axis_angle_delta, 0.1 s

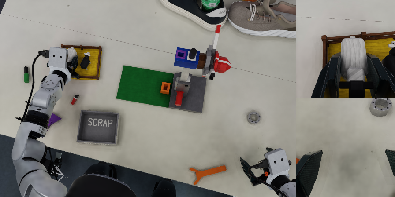R 264 -331 38, 62 48 -62, 59 -81 -5, 82. L 416 291 33, 86 9 -50, 10 -99 0, 28. Camera 79 -60 947, 28 8 -96, 27 -96 0

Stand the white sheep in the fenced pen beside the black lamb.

left position: -0.1 0.3 0.0; rotation: 0.46 0.47 0.75 0.4; gripper: 1.7
